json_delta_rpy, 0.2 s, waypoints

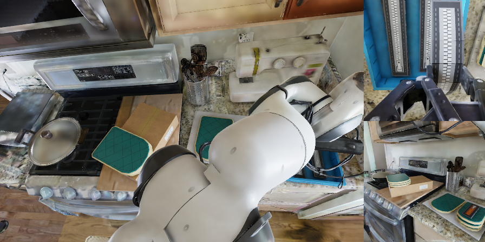R 504 -535 150, 14 1 -99, 11 99 2, 42. Camera 142 -205 847, 53 16 -83, 7 -99 -15

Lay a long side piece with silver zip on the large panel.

{"arm": {"position": {"x": 1.7, "y": 84.1, "z": 14.3}, "rotation": {"roll": -0.7, "pitch": 2.8, "yaw": -1.5}, "grip": 0.26}}
